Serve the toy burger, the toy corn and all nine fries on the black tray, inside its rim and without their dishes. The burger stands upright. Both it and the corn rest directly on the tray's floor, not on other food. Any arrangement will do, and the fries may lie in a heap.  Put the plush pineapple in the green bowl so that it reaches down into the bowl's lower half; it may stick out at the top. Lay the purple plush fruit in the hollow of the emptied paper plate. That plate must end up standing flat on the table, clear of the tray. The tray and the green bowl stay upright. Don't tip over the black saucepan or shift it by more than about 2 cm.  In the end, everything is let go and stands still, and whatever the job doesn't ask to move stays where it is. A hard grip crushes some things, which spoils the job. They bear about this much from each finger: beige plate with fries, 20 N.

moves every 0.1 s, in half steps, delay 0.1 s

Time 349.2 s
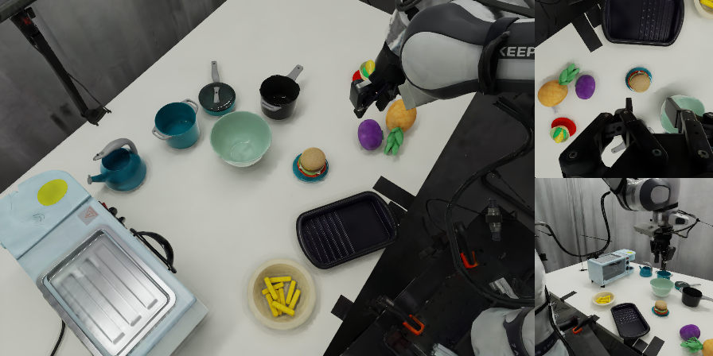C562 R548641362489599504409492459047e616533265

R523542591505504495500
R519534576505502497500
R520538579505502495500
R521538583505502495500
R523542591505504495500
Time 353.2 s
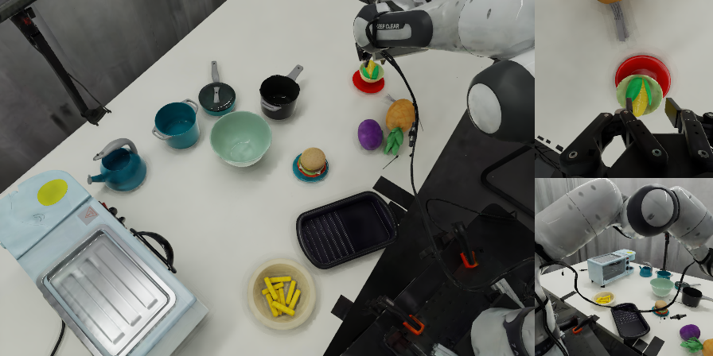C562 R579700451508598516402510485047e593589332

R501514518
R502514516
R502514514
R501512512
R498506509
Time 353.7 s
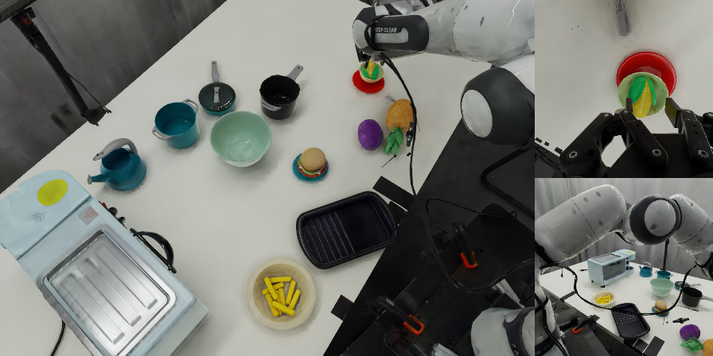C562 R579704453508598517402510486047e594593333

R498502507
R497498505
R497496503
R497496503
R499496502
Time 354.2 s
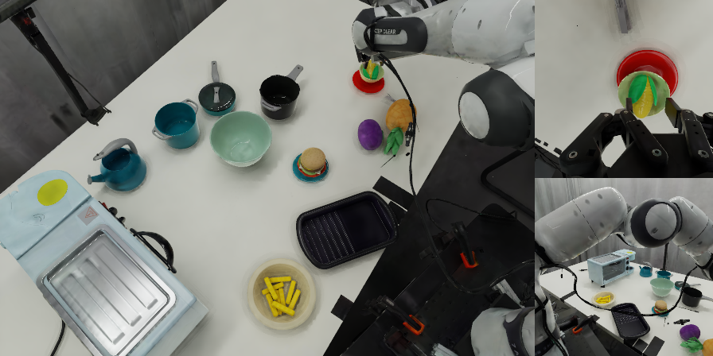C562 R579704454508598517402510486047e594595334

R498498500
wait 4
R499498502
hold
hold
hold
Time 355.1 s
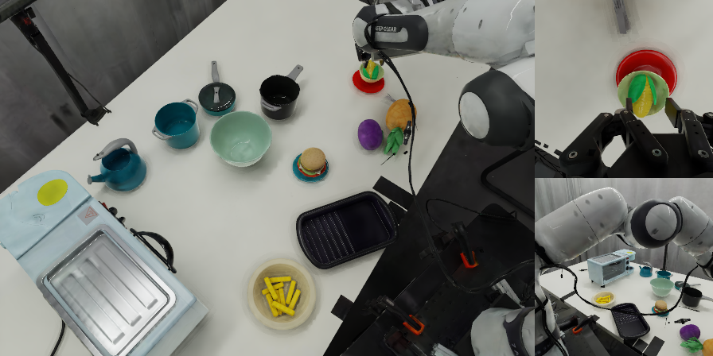C562 R579704454507599516401509487047e594595334

hold
hold
hold
hold
hold
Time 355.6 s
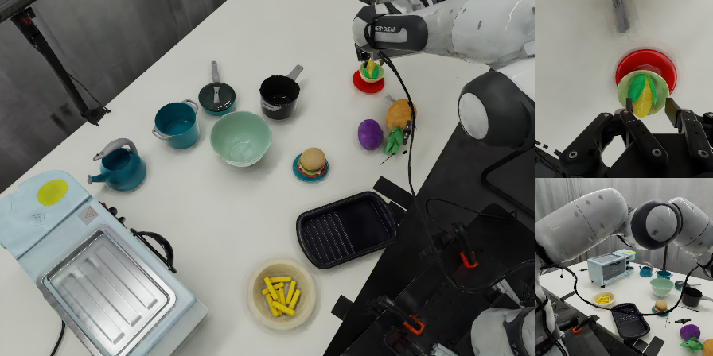C562 R579704454507599516401509487047e594596334

R503512505500496498500
R507524511500490498500
R510532514500486498500
R510532514501486498500
R507528513501488498500
R503524512501490498500
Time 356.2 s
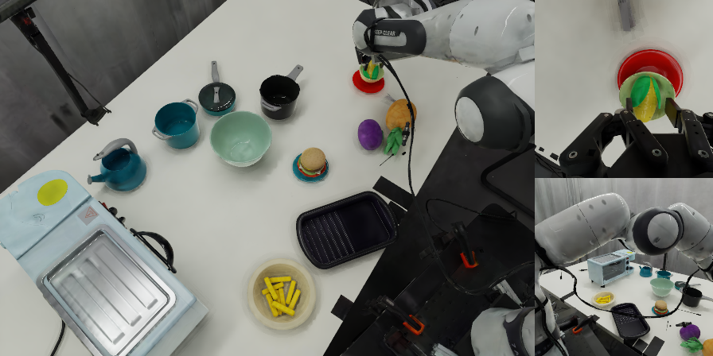C562 R581708455507599515402509485047e595600335

R501520512501492498500
R501518510501492498500
R502518510501492498500
R502518508501492498500
R501512506502492500500
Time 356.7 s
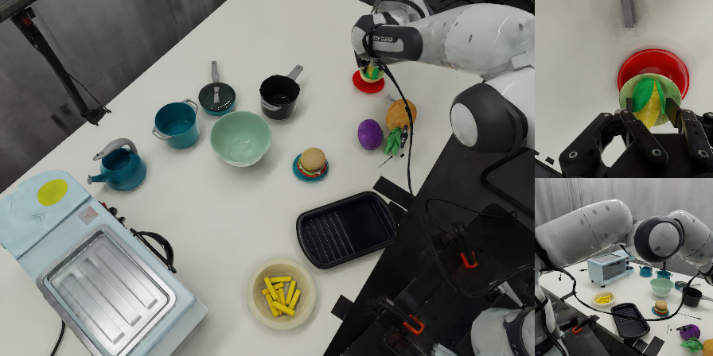C562 R581712456507599515402510484047e595604336

R501506506502492500500
R501502506502494500500
R501498506502494500500
R500500506501494498500
R499500504501492498500
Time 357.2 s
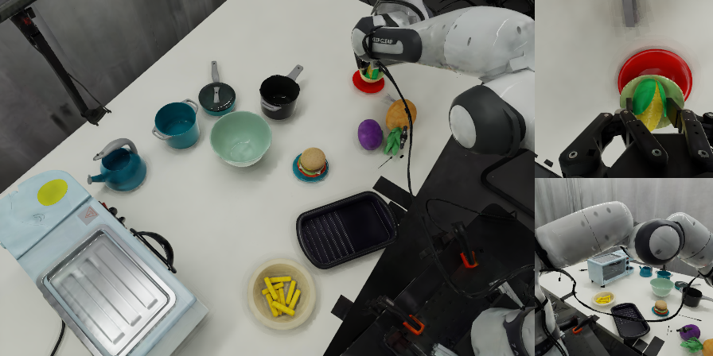C562 R581714456507599515402510484047e596605336

R501500504501494498500
R500500502500494498500
R500500502500494498500
R500500502500494498500
R502500501501494498500
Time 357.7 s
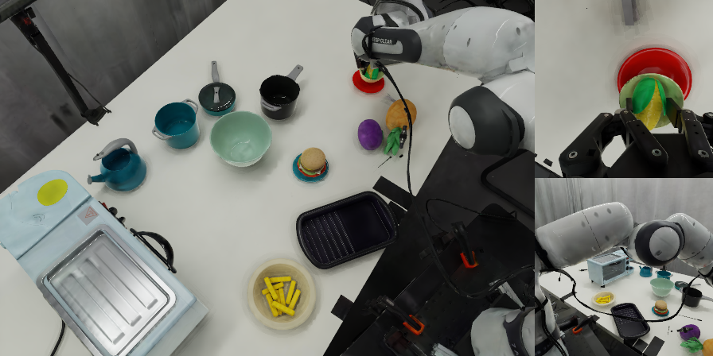C562 R581714457507599515402510484047e596606336

R502500501501494498500
R502500501501494498500
R502500501501494498460
R502500501501494498460
R502500501501494498460
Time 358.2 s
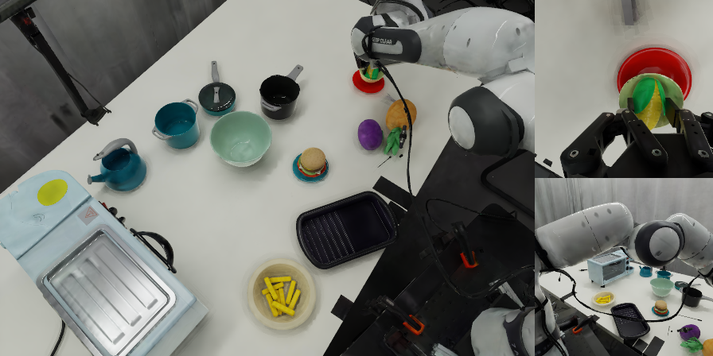C562 R581714457507599515402510484040e596606336

R502500501501494498465
R502500501501494498466
R502500501502496500466
hold
hold
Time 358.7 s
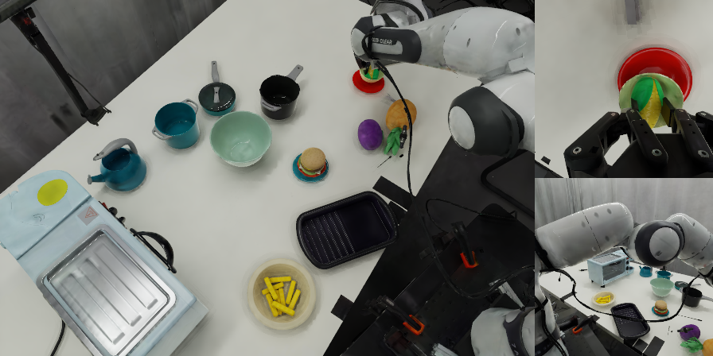C562 R581713457507599516402510481035e596606336

hold
hold
hold
hold
R501500496
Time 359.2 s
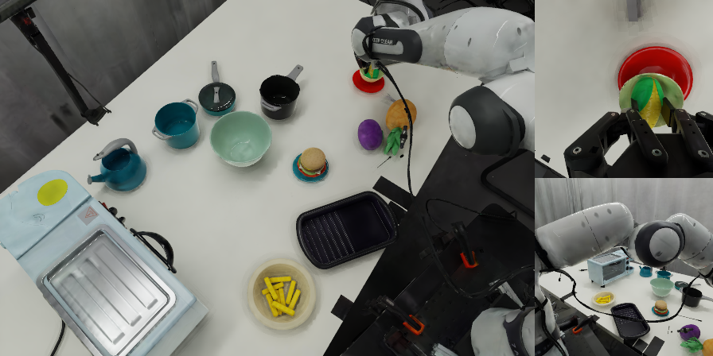C562 R581713458507598517402510481035e596606336

R501500496
R500500494
R500460492498498499490
R499420488
R492392452494488500490
R486378411490480501490
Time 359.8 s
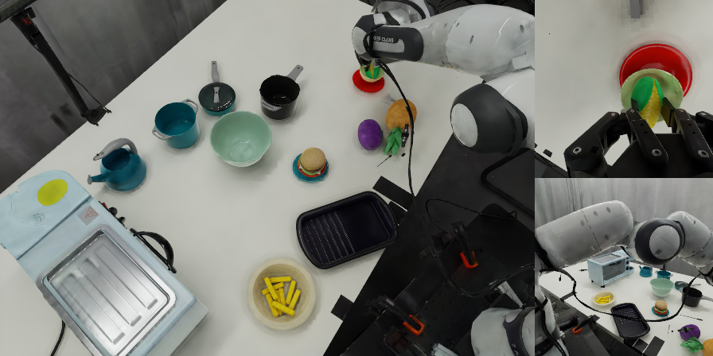C562 R581710458507598518403511479035e596602336

R484400380487478499490
R484428364489480499490
R489452360489482499490
R498472385491486498490
R501478390494488500490
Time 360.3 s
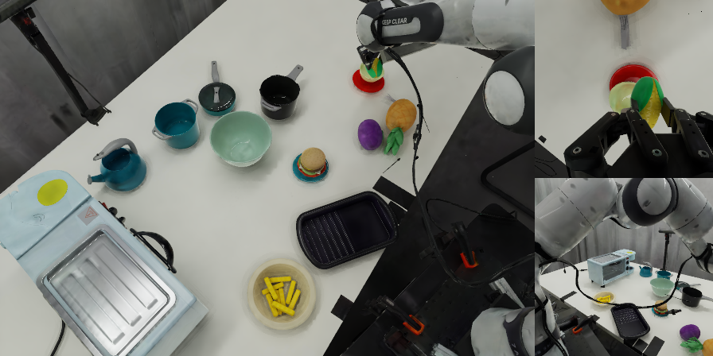C562 R576696444505599514406509466035e595580329

R502478392494486500490
R501478388494486500490
R502476409496488499490
R499476407496488499490
R501478405496488499490
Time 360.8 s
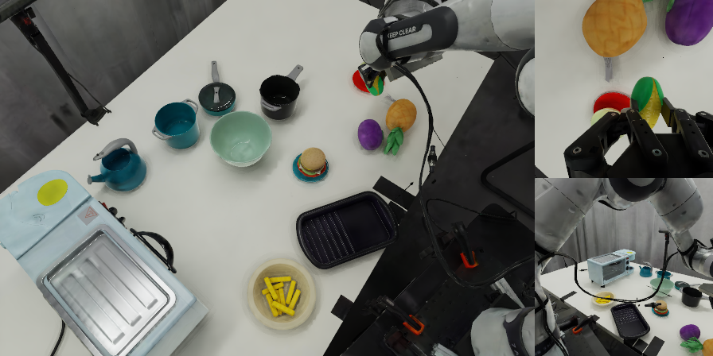C562 R574696427504599511410508457035e595568321

R499480397496486499490
R502480417498490500490
R501480415498490500490
R503480413498488500490
R501480405496486499490
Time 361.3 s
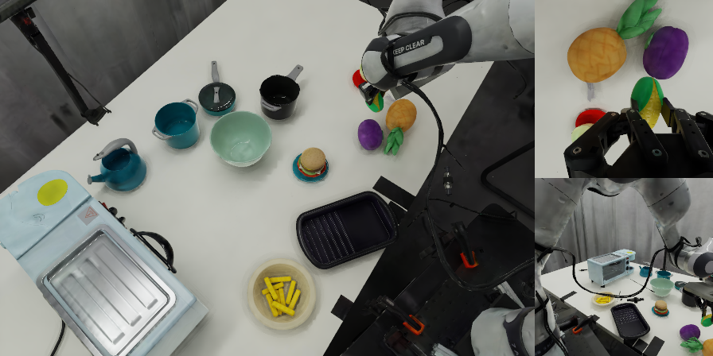C562 R572695411503600508415507448035e596560315

R503480423498490499490
R503480421498490499490
R502480417498490500490
R499482407496488501490
R502482425498490500490
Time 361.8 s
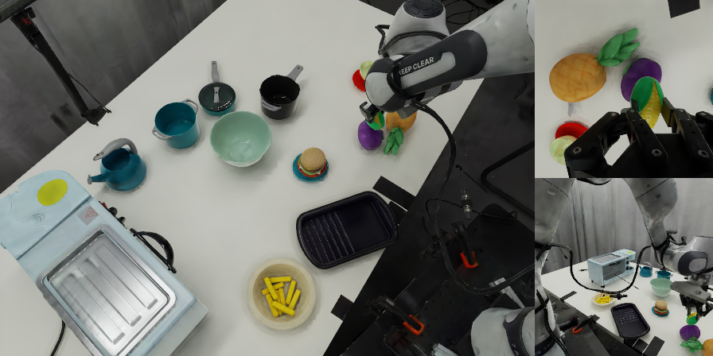C562 R570695396502600505420505440035e597553308

R502480425498490500490
R501480421498490500490
R501480413498488500490
R503480429498490500490
R502480427498490500490
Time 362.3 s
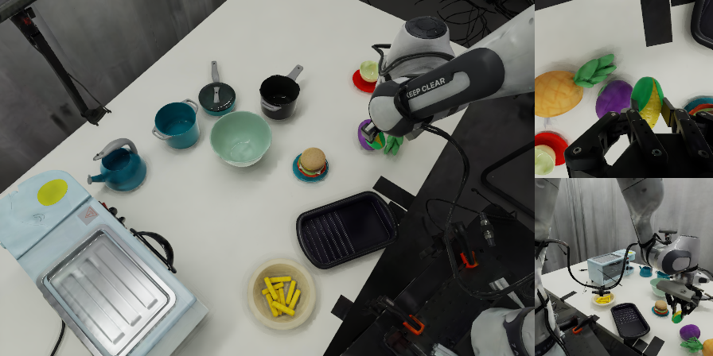C562 R567695380502600503427503432035e598547301

R500482426498490500490
R497484416498488500490
R500484434500492500490
R499488430498492500490
R498492428498490500490
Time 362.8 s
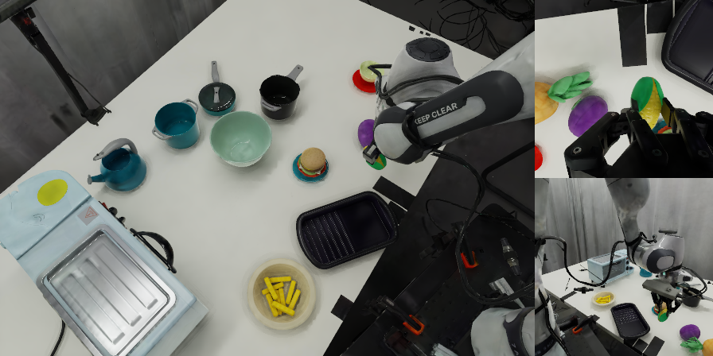C562 R565694365502600500434501425035e600543294

R496496419498488500490
R498494436498492500490
R498504436498492500490
R496512437498490500490
R495522431499488502490
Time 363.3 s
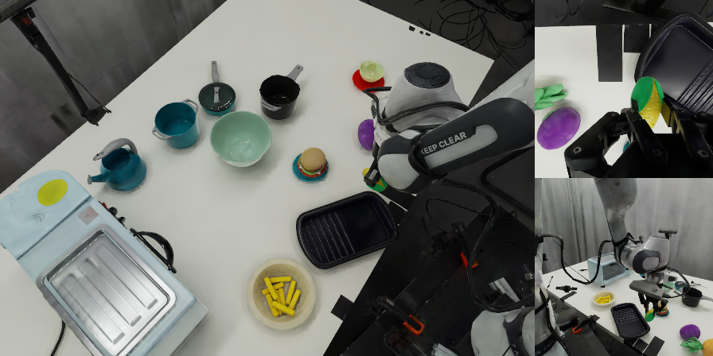C562 R564696350502600498441500419035e600541289

R497518447499492502490
R498532459499492502490
R497542474498494500490
R498552482498494500490
R495556489498494500490
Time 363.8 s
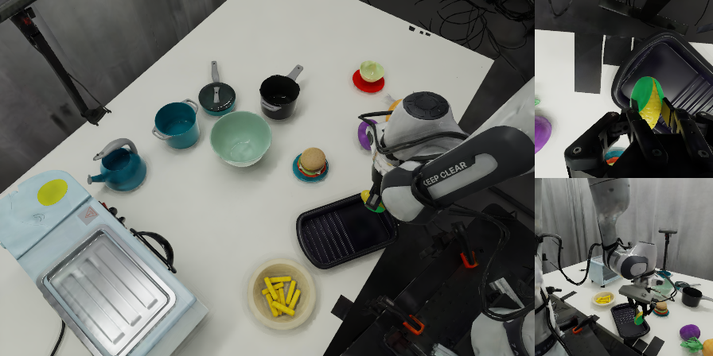C562 R563702339502600497449498414035e599541289

R496546499
R498542507
R498538515
R498534517
R497532521
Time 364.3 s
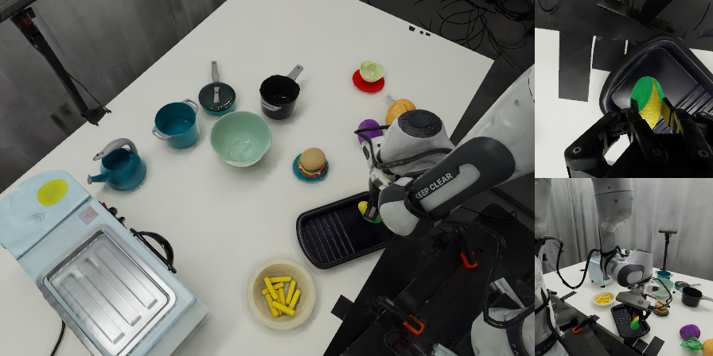C562 R563709335502600496453497412035e595545294

R498530523
R496528526
R498528525
R498526525
R498522525
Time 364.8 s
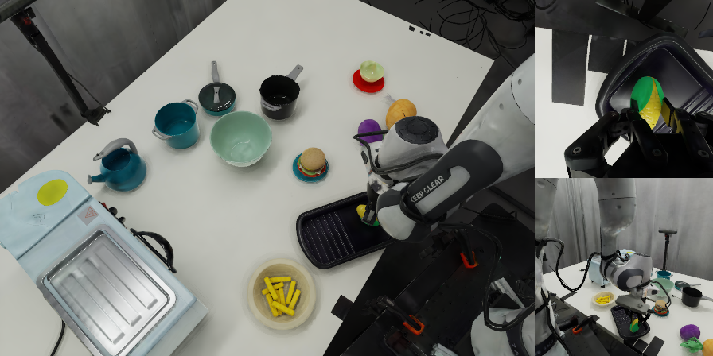C562 R563713334501600495453497412035e593547297

R499516527
R499512527
R501508527
R501508527
R503508526
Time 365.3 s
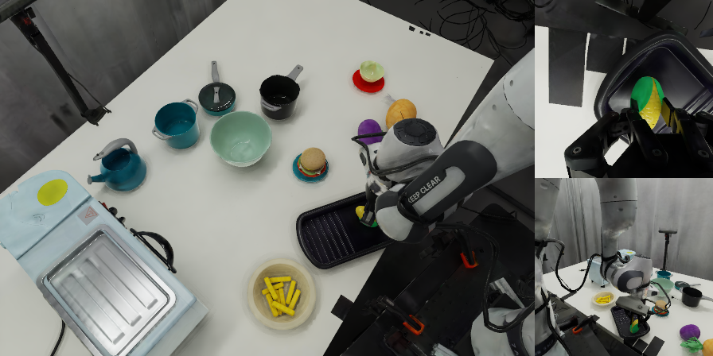C562 R562715334501600495453496412035e592548299

R503508526
R503508526
R503508526
R503508526
R502506522
R500506515
R497504505
hold
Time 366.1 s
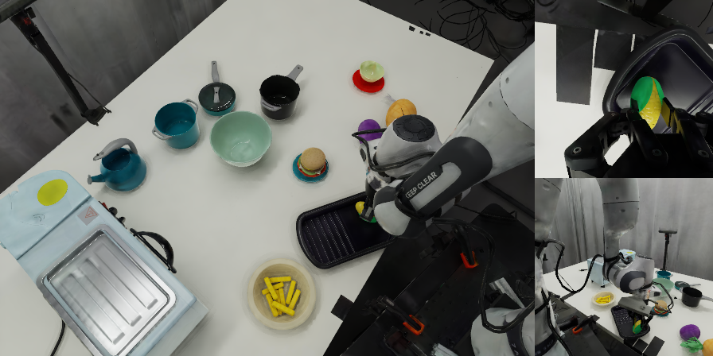C562 R563715338501600496452497412035e591549300

hold
hold
hold
hold
hold
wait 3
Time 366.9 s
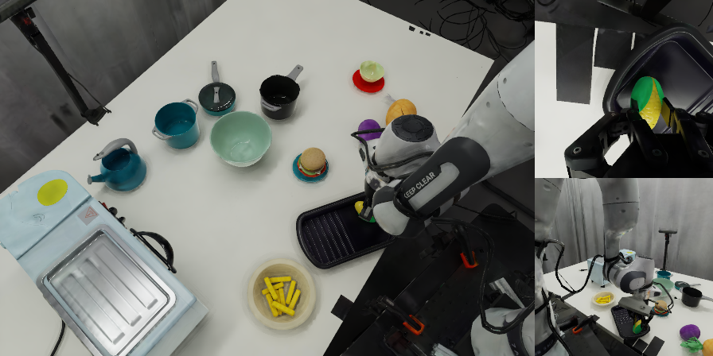C562 R562715338502600496451498413035e591549300

hold
R501500498498500499514
R501500498498500499512
R501500498498500499512
R500500500498500500505
